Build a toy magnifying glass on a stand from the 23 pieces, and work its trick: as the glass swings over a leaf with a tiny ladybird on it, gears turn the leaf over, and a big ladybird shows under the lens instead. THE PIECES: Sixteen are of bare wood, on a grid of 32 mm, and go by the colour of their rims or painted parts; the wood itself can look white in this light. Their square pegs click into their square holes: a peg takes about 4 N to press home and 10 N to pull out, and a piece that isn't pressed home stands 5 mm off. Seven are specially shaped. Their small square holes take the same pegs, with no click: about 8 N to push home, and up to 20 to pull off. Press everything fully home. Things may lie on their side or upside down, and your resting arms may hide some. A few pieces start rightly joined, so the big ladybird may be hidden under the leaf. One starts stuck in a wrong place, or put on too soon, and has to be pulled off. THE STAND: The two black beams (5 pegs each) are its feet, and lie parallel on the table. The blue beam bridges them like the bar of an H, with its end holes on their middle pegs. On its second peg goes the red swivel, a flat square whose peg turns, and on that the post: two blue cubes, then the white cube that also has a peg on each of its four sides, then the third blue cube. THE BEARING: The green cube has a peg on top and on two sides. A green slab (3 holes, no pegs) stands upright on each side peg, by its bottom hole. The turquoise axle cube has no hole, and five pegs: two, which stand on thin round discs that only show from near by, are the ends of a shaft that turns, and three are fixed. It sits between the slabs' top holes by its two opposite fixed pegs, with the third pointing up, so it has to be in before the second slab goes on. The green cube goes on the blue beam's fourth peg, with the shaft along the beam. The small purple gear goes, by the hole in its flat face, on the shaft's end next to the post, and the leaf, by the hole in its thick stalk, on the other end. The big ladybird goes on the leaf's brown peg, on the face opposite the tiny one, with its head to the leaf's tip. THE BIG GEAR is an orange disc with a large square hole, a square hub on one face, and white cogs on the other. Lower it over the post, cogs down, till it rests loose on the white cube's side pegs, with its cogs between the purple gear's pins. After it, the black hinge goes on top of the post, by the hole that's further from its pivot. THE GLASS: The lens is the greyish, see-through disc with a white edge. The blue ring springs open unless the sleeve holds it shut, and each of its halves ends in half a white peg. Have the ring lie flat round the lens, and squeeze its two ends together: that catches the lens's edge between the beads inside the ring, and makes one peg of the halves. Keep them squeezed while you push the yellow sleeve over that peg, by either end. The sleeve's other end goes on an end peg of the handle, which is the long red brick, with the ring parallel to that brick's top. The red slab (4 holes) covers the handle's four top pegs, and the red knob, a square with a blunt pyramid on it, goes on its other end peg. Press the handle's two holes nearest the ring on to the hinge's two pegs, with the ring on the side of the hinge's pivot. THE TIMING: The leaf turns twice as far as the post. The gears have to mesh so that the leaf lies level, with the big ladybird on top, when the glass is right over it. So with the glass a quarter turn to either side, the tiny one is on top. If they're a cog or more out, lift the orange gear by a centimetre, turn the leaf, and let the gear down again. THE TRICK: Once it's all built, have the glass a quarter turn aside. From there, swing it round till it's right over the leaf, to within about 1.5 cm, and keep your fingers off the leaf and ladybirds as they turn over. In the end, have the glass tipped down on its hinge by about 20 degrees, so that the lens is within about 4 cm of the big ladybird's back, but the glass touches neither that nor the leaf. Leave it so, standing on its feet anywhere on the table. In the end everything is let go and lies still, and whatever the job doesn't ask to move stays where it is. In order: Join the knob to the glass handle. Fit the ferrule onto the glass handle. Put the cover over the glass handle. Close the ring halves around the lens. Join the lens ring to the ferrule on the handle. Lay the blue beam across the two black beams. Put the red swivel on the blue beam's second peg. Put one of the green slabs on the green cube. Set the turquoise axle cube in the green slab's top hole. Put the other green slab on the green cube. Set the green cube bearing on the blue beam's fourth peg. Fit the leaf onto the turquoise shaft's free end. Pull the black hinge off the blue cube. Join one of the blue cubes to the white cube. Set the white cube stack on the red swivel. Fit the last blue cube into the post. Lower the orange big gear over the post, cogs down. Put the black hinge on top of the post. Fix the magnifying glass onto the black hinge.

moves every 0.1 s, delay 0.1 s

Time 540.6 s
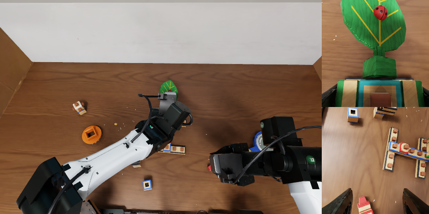C561 R537636275438577516493474596048 L505653329509565576599498490064

L502523497496500502490
L502522497496500502490
L502522496496500502490
L502521496495500503490
